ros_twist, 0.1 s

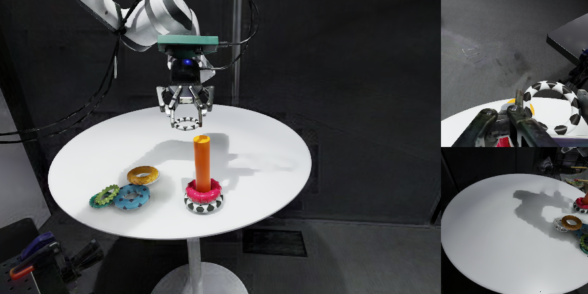R 519 -25 233, -51 -63 -58, -79 62 2, 59. Camera 179 -485 480, 61 63 -48, 72 -70 0

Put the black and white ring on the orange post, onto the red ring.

twist: {linear: {x: 0.020, y: -0.029, z: -0.055}, angular: {x: -0.01, y: 0.03, z: -0.01}}
gripper: {position: 0.040}
